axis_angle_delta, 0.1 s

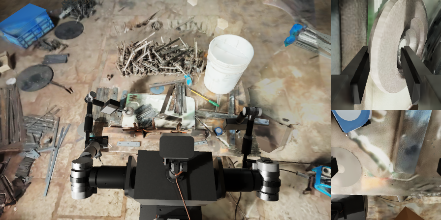R 400 -412 130, 1 0 -100, 1 -100 0, 82. L 605 395 33, 7 -73 -68, 6 -68 73, 23. Camera -158 24 1364, 51 2 -86, 2 -100 -1

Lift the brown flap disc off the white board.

right position: 0.0 0.0 0.0
left position: 0.1 0.0 0.9; rotation: -1.00 -0.01 -0.01 2.6; gripper: 1.3
